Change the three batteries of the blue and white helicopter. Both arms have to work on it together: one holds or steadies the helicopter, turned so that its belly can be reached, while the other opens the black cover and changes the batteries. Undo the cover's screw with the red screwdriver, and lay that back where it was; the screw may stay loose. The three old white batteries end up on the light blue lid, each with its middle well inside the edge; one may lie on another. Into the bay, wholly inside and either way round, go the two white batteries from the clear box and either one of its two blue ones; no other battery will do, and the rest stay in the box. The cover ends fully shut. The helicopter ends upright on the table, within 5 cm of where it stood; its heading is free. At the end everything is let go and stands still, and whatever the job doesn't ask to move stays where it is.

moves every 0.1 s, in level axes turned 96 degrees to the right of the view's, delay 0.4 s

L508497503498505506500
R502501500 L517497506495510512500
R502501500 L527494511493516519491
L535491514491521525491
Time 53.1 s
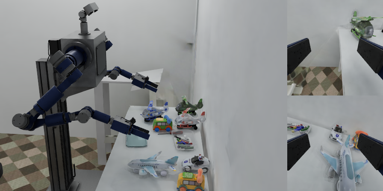C558 R598634335499536593595473512086e614618192 L401642332500542591600498501087e398621193

L537488516490523527479
L536487517490523527481e471512599
L533485517492523525493e480501599
L533488513492525525500
L530490510492526523500
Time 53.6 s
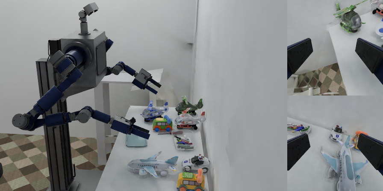C558 R598634335499536593595473512086e614618192 L419638338510560580586535463065e385626221

L528491509491526521500
L526493507491527520500
L525494504491527518500e513474556
L523494502490528517500e517474549
L523497499489529516500
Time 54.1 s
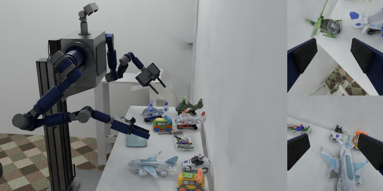C558 R598634335499536593595473512086e614618192 L435634342516576563542553426062e380622262

L522497498489530514500
L520498497489530513500
L519499496488530513500
L519499495488530513500
L518500495489529513500e532476523
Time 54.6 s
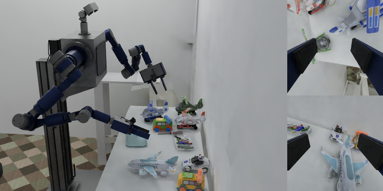C558 R598634335499536593595473512086e614618192 L449632341518593533471537412062e388606292

L517502495489528512500e537480519
L514508496491522510500
L511513497492517508500
L506522499496510505500
L501530500499502502500e508519490
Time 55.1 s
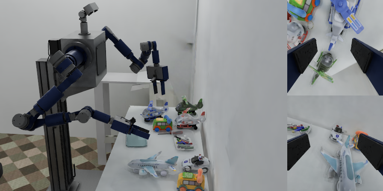C558 R598634335499536593595473512086e614618192 L458632339508599507424510435062e398594304

L499519501e506517491
L498506500
L498501501
L498502501
L498501500
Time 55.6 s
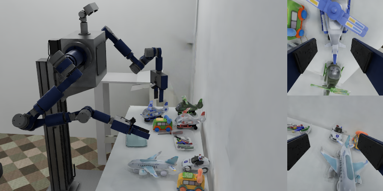C558 R598634335499536593595473512086e614618192 L462642337501600499414500449062e406593305

L498501500
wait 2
L499513503
L498525506
L499534504
L499540501e504524483
L499535499e507524482
L500529498
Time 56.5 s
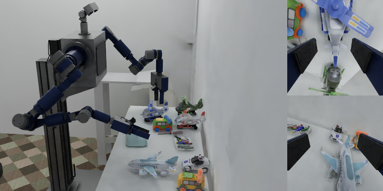C558 R598634335499536593595473512086e614618192 L462649340501600500414501448062e407598302

L500516499
L500504499
L500500499500499500460
L500500500500499500460
L500500500500500500460
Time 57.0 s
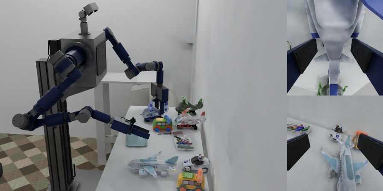C558 R598634335499536593595473512086e614618192 L461663340501600499415500448062e407604298

L500500500500500500460
L500500500500500500460
hold
hold
hold
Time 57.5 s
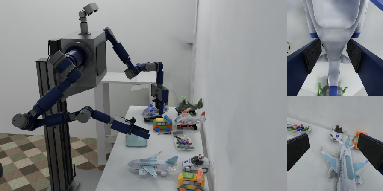C558 R598634335499536593595473512086e615619194 L461663340501600500415500448046e408604298

hold
R491500503497497502500 L500487500
R482500507495495504500 L500474500
R472499512492491506500 L500456501
R463498516489488509500 L500444501e513484512
R460496518488487509500 L503446501501499494490e507489507
R461496518489488509500 L504456500502499489490
R460497517489489508500e500510560 L504464501502498484490
R460498516488490507500 L505470501502497480490
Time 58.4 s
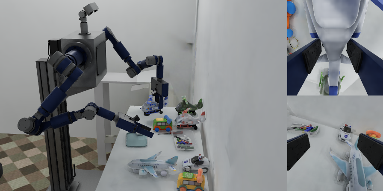C558 R584635340481548585595487529086e621623211 L461643339502600499415501448046e408601301

R461498516489492506500 L506478500503497476490
R461500515489495505500 L507483500503497474490
R460501515488498503490 L507485500503496472490
R461501514488499501490 L507487500503496471490
R460502514488502499483 L507488500503497471490
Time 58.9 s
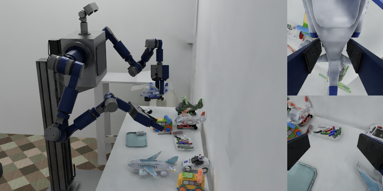C558 R565635347460560569589506546086e621627240 L465626340533594505422530446046e405603298

R459504513488504497485 L508486500503496470490
R460505512489506494481 L507488499502496470490
R461506511489508493484 L506488499503496470490
R462507510489508493469 L507487500503496470490
R464508511489508493473 L507487500502496470490
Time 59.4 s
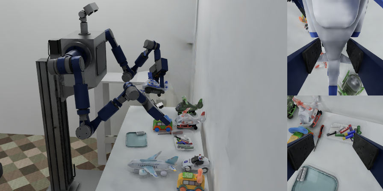C558 R542638355463577553590517539061e599624267 L469617341580558514457572445045e400619278

R468511511491507494490 L507486499502497470490
R471513510492506495500 L507485499502497470490e521509471
R476516510494504496500 L506485500502496470490e524506476
R481518511496503497500 L505485501502496470490
R488523510498502499500 L506483501502497469490
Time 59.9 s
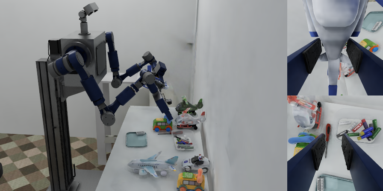C558 R525643360479589541596512524027e578616281 L472610341597510522502586450045e407628260

R494526510 L506484500503497470490
R496522508 L504487500502497476490
R497516506 L502490501501498482490
R499507503 L501495501501499491490
R500502501 L500497500
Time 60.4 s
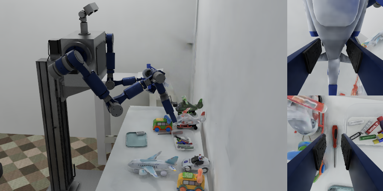C558 R516655366485592536598509518026e568609285 L475602341583452528555571457045e421630251

hold
hold
hold
R498507501
R496514502
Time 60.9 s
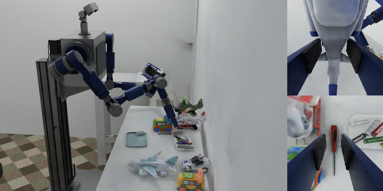C558 R516658367485592536598509518026e568609285 L476600341577443528564565458045e427628252

R496517505
R497519506
R498520507
R497521508
R498513505
R500506502
R500504502
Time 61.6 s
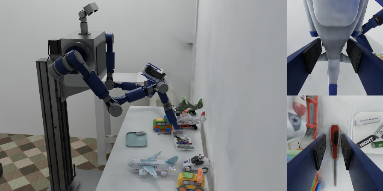C558 R514668370485592536598509518026e567609285 L476600341577443528564565458045e427628252

R500504501
R500502500500500499474
R501501500500500499474
R500501500499500500484
R500501499499500500484
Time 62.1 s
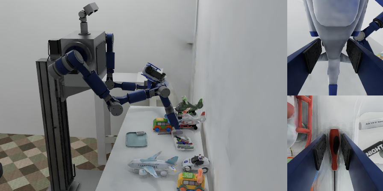C558 R513671373484592537598510517026e566608286 L476600341577443528564565458045e427628252

R501501499500500500484
hold
hold
hold
hold
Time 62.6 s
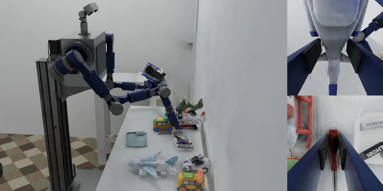C558 R513671373485592537598510517017e566608286 L476600341577443528564565458045e427628252

R502488495
R504475490
R506459485
R508445481501500501490
R508445482506500503490
R507447485512500505490
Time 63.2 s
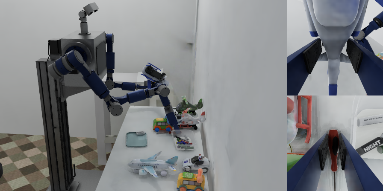C558 R515667370486592536598509517017e567609285 L476600341577443528564565458045e427628252

R505449490518500507490
R505452492521499509490
R505455493524499511490
R504456495526500512490
R503457494525501514490e524524456
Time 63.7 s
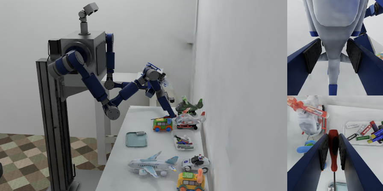C558 R518638362479584551597512519017e573616279 L476600341577443528564565458045e427628252

R503457495524501516490e523521453
R502459493522503519490
R502459492520504521490
R501460491517504522490
R500460492515504524490
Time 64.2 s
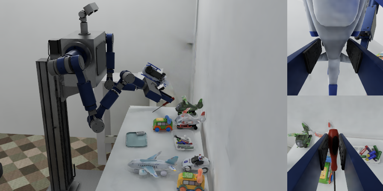C558 R519613359463544582592525528017e584627260 L476600341577443528564565458045e427628252

R500462491513505526490
R499464490511505528490
R499463491510505528490
R500463491510506529490
R497469492509505526490
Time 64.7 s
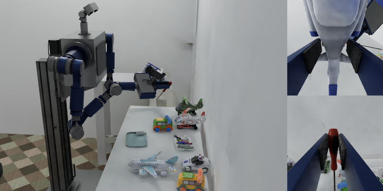C558 R520589354462495592574558534017e582630234 L476600341577443528564565458045e427628252

R494475494508504522490
R487490499504502513490
R480503503501501506490
R488502501
R498499500
